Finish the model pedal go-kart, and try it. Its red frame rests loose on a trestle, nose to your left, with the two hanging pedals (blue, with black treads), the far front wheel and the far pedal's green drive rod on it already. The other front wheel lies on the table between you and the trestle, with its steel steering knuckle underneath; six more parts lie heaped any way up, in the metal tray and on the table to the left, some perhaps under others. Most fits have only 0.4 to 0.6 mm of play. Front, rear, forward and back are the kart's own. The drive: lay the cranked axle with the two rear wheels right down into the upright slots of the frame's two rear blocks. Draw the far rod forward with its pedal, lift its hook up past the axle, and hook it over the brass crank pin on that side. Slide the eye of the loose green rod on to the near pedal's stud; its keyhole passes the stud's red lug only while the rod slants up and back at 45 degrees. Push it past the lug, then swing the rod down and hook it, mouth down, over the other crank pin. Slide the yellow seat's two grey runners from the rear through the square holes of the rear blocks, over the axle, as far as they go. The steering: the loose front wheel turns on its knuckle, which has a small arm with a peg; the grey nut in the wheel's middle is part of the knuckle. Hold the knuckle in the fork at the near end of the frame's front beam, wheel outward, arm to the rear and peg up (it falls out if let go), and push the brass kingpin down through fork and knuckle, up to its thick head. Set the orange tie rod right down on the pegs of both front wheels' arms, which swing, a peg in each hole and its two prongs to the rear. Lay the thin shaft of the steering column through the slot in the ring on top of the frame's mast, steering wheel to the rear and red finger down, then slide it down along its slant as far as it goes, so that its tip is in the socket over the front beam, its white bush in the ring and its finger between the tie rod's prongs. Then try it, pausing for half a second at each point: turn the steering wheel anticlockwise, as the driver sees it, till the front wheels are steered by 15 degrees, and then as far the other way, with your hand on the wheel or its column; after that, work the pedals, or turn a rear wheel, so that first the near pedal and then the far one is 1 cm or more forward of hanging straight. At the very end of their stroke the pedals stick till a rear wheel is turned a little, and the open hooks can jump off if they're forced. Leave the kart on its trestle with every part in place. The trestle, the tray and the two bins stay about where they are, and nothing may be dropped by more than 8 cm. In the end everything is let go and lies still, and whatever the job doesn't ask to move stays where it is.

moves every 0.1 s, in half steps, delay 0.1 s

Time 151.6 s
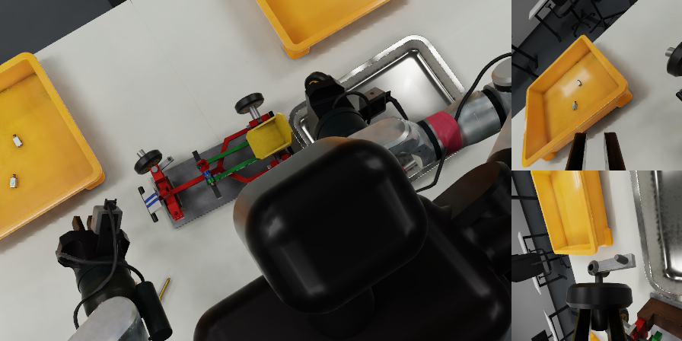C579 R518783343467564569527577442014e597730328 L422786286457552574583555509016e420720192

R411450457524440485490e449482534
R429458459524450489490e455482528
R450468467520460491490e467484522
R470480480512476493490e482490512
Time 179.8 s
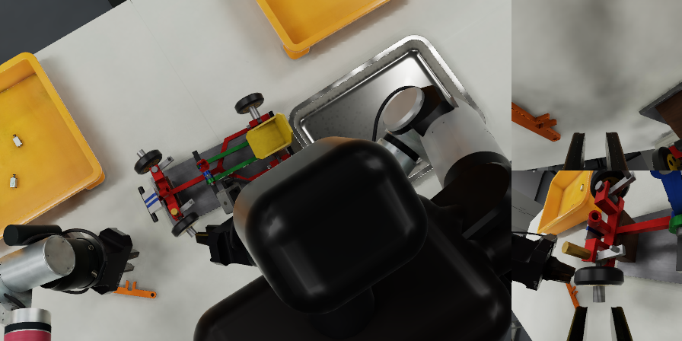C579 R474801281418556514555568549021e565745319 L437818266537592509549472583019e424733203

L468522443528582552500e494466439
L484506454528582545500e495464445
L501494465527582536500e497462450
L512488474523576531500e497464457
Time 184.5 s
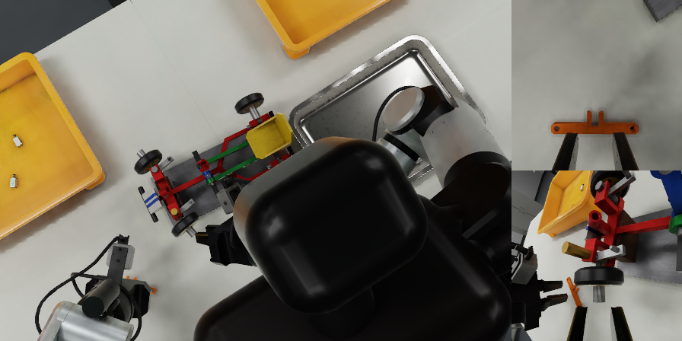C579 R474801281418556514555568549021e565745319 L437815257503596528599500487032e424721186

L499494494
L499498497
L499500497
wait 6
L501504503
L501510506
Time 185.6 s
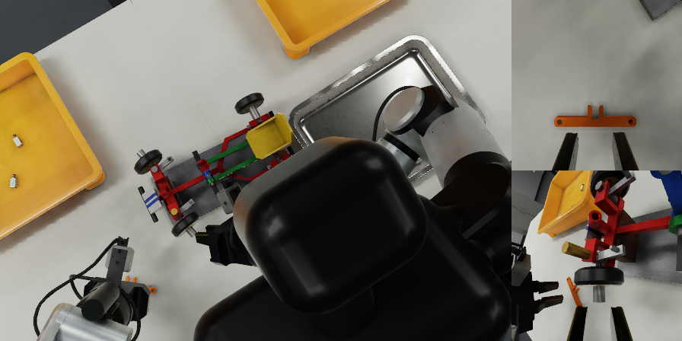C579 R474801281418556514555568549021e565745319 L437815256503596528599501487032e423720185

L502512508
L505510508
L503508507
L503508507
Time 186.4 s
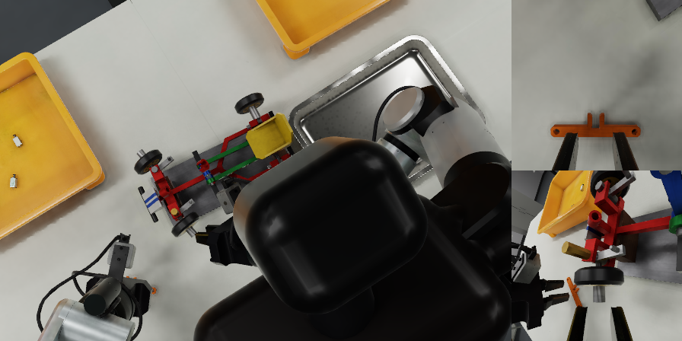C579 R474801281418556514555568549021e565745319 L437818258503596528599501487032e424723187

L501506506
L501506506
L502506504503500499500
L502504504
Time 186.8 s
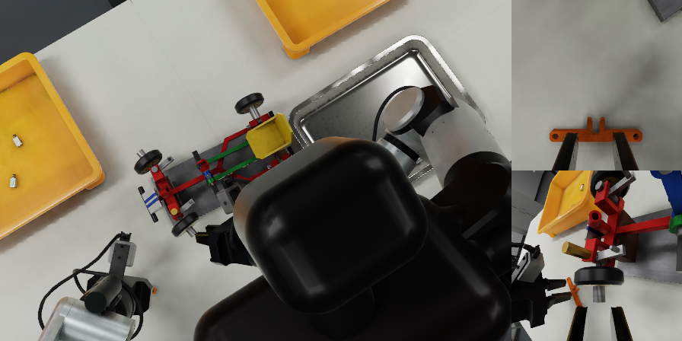C579 R474801281418556514555568549021e565745319 L437819259503596529599501487032e425724187

L503506502
L502506504
L502504504
L501504506
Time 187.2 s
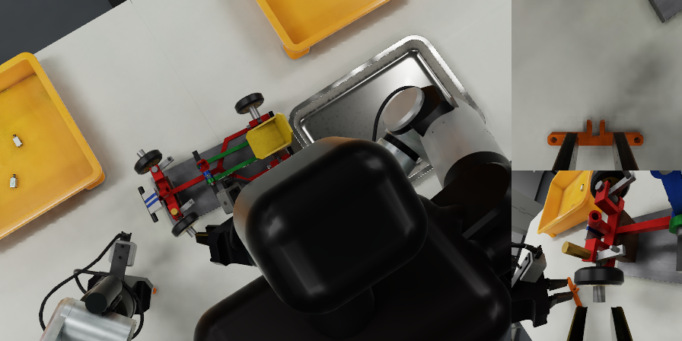C579 R474801281418556514555568549021e565745319 L437820259503596529599501487032e425725187

L503504507
L504504505
L504504505
L502504504
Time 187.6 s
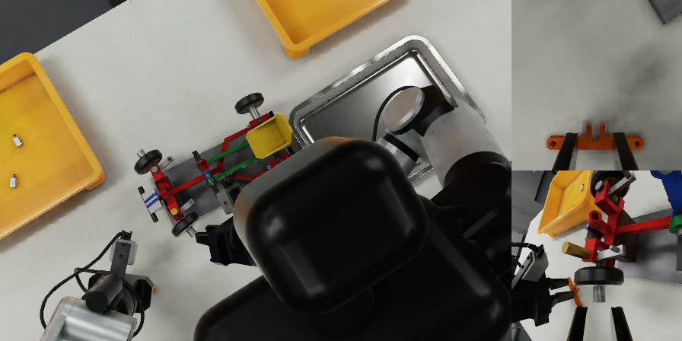C579 R474801281418556514555568549021e565745319 L437821259503596529599501487032e425726188

hold
hold
hold
L502506504
L501510506
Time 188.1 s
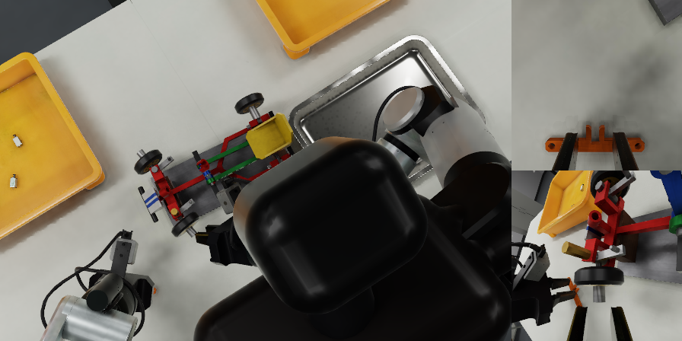C579 R474801281418556514555568549021e565745319 L437821260503596529599501487032e426727188

L503512507
L503512507501502498500
L501510506
L500508504
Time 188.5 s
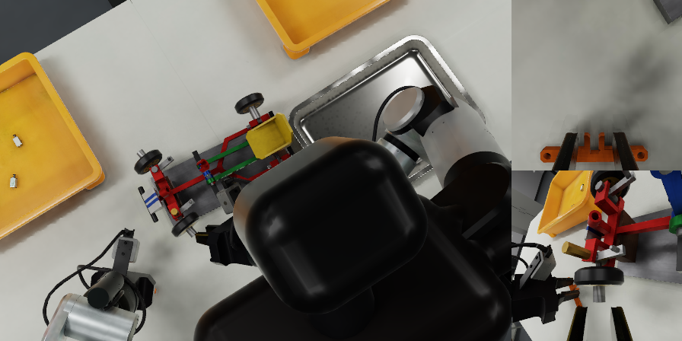C579 R474801281418556514555568549021e565745319 L437824261504596529599500486032e426728189

L502508504
L502508504
L502504504500500500468
L502502501500500500468
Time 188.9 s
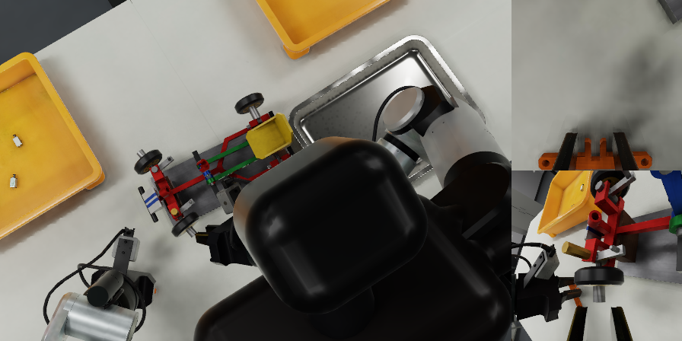C579 R474801281418556514555568549021e565745319 L437824262503596529599501486020e426729190

L504502498501500498480
L504502498501500498481
L502502497498500499481
L500502496
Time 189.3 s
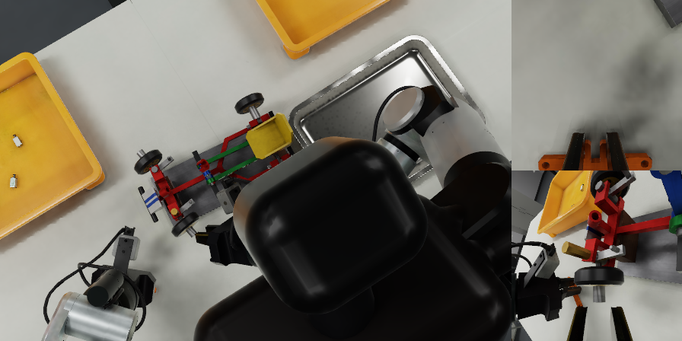C579 R474801281418556514555568549021e565745319 L438824262504595530599500486020e426729190

L500502496
L500490496
L500478496
L499468502
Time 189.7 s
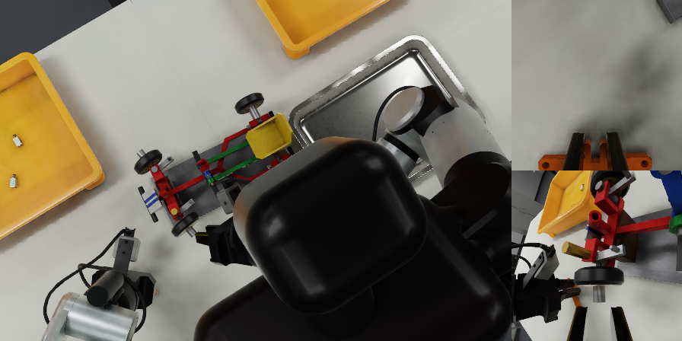C579 R474801281418556514555568549021e565745319 L438823261505596528599499486020e426728189

L496466507
L497474505
L497486505
L497494505
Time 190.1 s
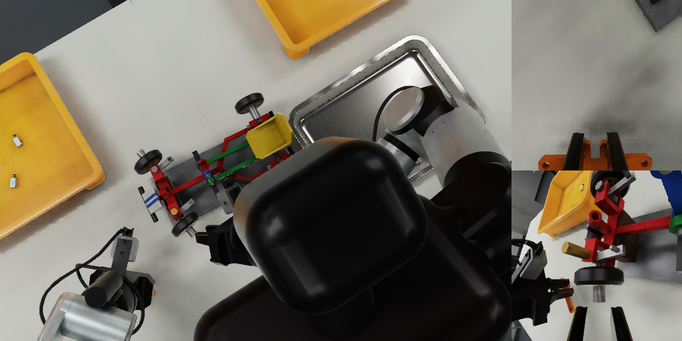C579 R474801281418556514555568549021e565745319 L438819261504596529599500486020e425725189

L497496505
L497496505
L497496505
L498496503
L498498503
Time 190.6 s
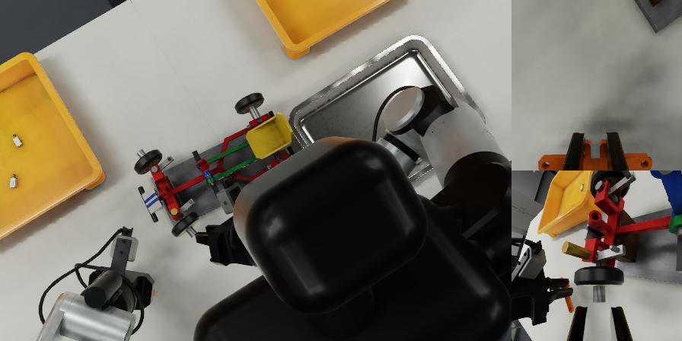C579 R474801281418556514555568549021e565745319 L438819261504596529599500486020e424725189

hold
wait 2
R502496511498502499500e506496506
R508482543493506496500e524484522
R514458581489512495500e549466542
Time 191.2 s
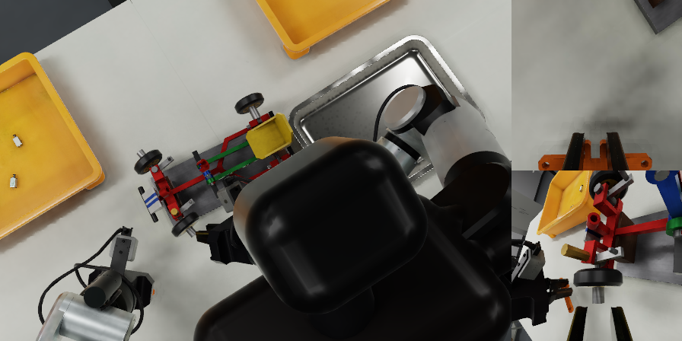C579 R475799284419557514556568547021e569743322 L438818261504596529599500486020e424725189

R521428611486516500500e570448555
R528400618485514505500e585430557
R531376613490508508500e591418554
R531364592493502510500e586412544
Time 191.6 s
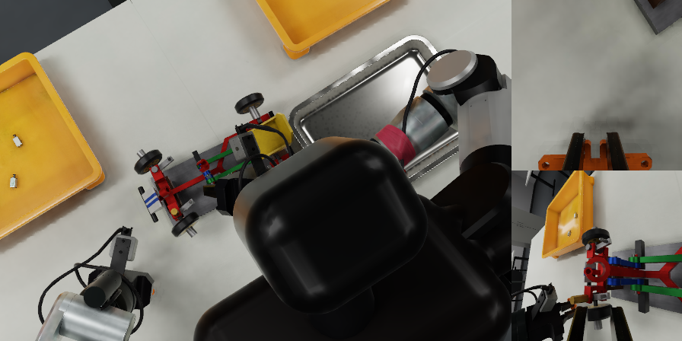C579 R480780306419557515559573535021e582731331 L438818261504596529599500486020e424725189

R532368564498498511500e575414532
R528392537502494511500e559428519
R518432516503496507500e537454509
R508474505e512482503
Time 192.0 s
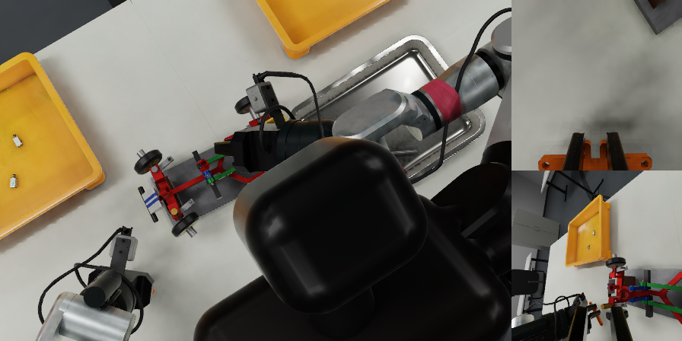C579 R485760314416552512553577536021e594718336 L438818261504596529599500486020e424725189

R502494501
hold
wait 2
R504508512500504500500e506500499
R519530544501516498500e518504490
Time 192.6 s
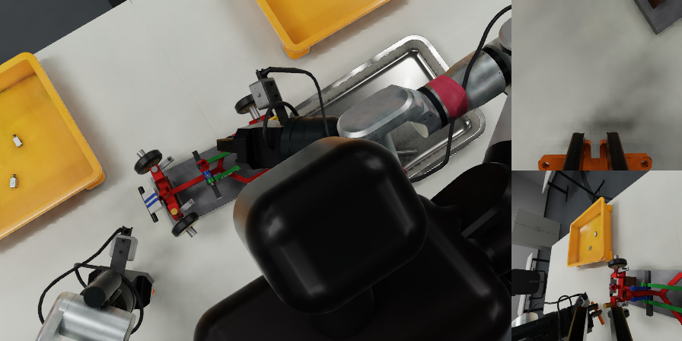C579 R485758315415552513553577536021e597717336 L438818261504596529599500486020e424725189

R545560582503530495500e535508480
R573584604505540492500e547510471
R596594610508544488500e552508467
R612596599509542487500e552504464
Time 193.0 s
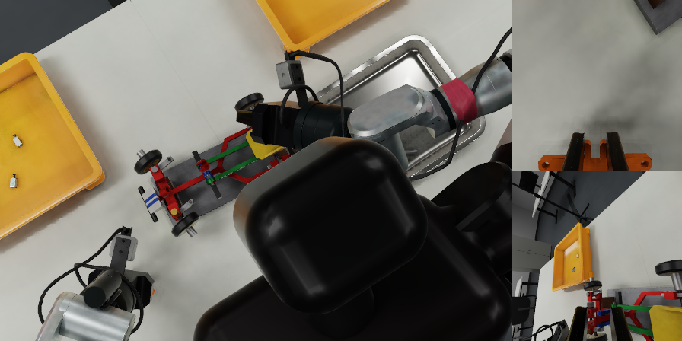C579 R498772335424554536563574523021e604718331 L438818261504596529599500486020e424725189

R614584581510534488500e548500467
R601566558509524489500e539498473
R565540532507514493500e524498482
R528518511503506495500e510500492
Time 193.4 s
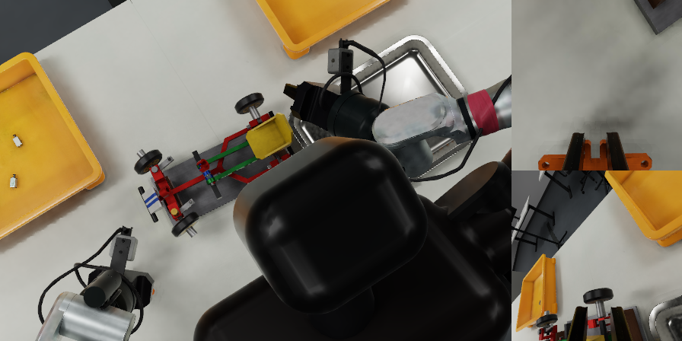C579 R517785347436556553572568515021e611718327 L438818261504596529599500486020e424725189

R506504502
hold
hold
hold
